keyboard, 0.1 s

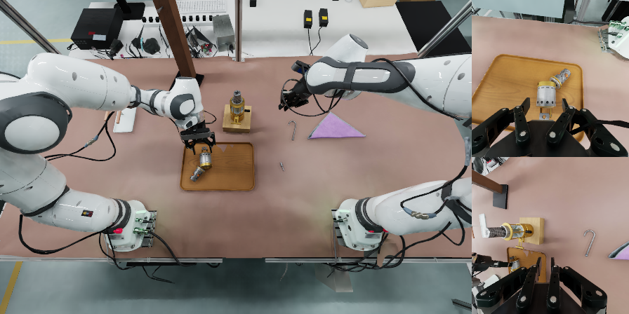R 206 709 502, -40 92 -1, 92 40 0, 23. L -174 848 344, 5 87 -50, -99 -3 -14, 74. Camera 935, -1 94 35, 100 1 0

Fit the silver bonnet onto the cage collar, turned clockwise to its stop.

R> x1
